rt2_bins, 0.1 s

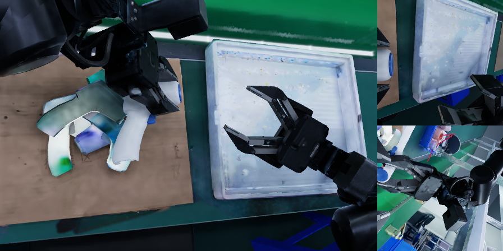R 266 -52 251, 51 86 -11, 79 -41 45, 62. L 308 37 183, -24 -70 -67, -97 11 23, 48. Camera 154 201 697, 18 -35 -92, -7 -94 34

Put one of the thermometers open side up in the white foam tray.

0 128 128 128 128 128 128 111 130 124 129 123 141 133 243
